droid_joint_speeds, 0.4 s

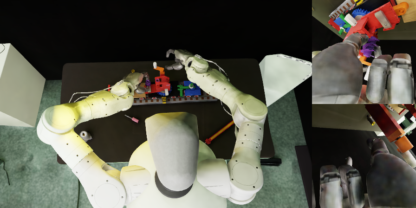R joints 76 -25 4 61 -75 0 -14, 625 -40 156, 13 64 -75, -98 21 2, 53, tips -37 -65 203, -34 -125 203, -15 -76 99, 4 -80 92, 22 -87 79. L joints 115 -40 -47 103 -54 -20 -21, 495 77 175, 5 -51 -86, 100 9 0, 24, tips -33 88 193, -32 120 193, -12 79 97, 5 80 91, 24 86 80. Camera 3 52 1301, 32 -1 -95, -7 -100 -1

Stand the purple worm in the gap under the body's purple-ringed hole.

[0.00, 0.00, 0.00, 0.00, 0.00, 0.00, 0.00, 0.43, 0.000, 0.000, 0.000, 0.000, 0.000, 0.000, 0.000, 0.000, 0.000, 0.000, 0.000, 0.000, 0.000, 0.000, 0.000, -0.05, 0.06, 0.02, -0.04, 0.01, -0.03, -0.01, 0.89, 0.000, 0.000, 0.000, 0.000, 0.000, 0.000, 0.000, 0.000, 0.000, 0.000, 0.000, 0.000, 0.000, 0.000, 0.000]
